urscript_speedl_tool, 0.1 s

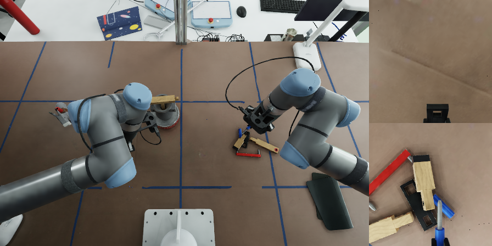R 301 651 233, -3 100 -3, -66 1 75, 12. L -255 636 137, -42 87 -26, 49 -2 -87, 24. Camera 696, 1 94 35, 100 -1 0

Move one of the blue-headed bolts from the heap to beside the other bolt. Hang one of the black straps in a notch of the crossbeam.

speedl(in_tool([0.048, 0.088, 0.063, -0.02, -0.07, 0.30]), a=5) # right
rq_move(254) # right
speedl(in_tool([0.119, -0.145, -0.137, 0.04, 1.37, 0.21]), a=5) # left
rq_move(255) # left
